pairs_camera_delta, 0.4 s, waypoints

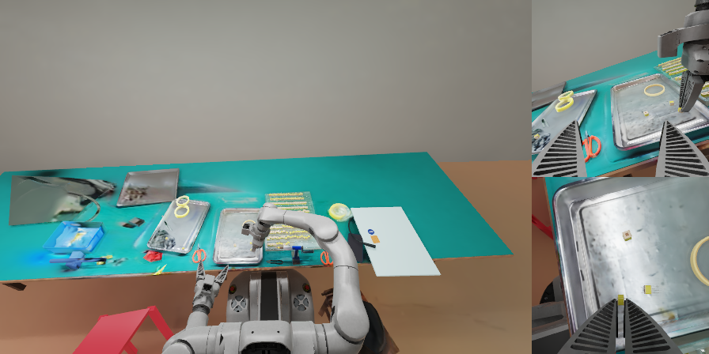R -72 413 1290, -22 69 69, 23 -65 72, 9. L -251 424 1099, 0 -40 92, 96 26 11, 119. Camera 1240, -3 -70 -71

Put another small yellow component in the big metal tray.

R: position x=-2 y=-2 z=+2 rotation rx=+0.2 ry=-0.5 rz=+0.4 grip=+23 | L: grip=-1
